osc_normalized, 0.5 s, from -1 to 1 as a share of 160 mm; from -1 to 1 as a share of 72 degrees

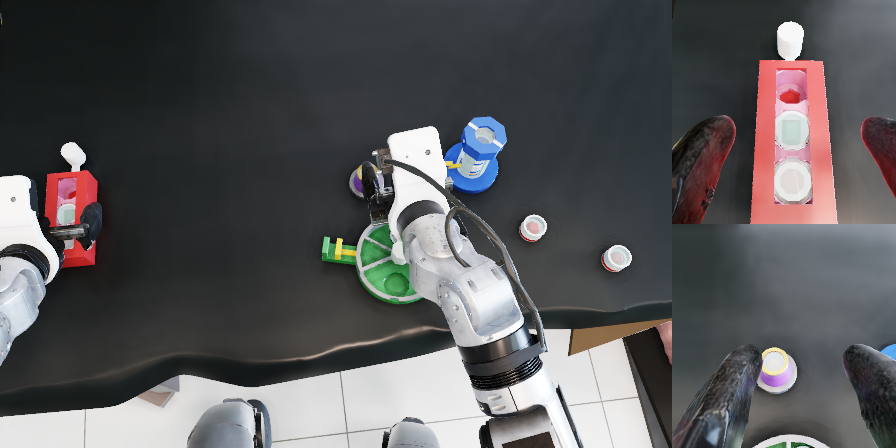R 396 -43 100, 80 25 -54, 29 -96 -3, 43. L 317 338 59, 75 15 -64, 20 -98 1, 69. Camera 91 -8 723, 35 3 -94, 9 -100 0

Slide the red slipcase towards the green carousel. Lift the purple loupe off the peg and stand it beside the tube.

[0.028, 0.106, -0.124, -0.017, 0.049, 0.009, -0.21, 0.000, 0.000, 0.000, 0.000, 0.000, 0.000, -0.99]
